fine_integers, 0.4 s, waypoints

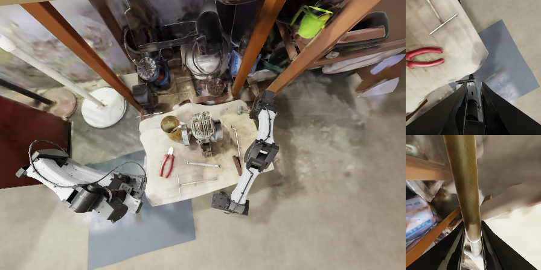R 574 -373 28, 35 -1 -94, -93 12 -35, 28. L -38 175 137, -5 -27 -96, -98 17 0, 25. Camera 136 -127 877, 25 5 -97, 20 -98 0
57357,-37252,2765,-18879,21424,-3553,2799,-3846,17505,13746,18778,-22374,2578,2536

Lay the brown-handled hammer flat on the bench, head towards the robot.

55469,-36088,2781,-18952,21677,-3203,0,-3826,17497,13742,18774,-22385,2572,2520
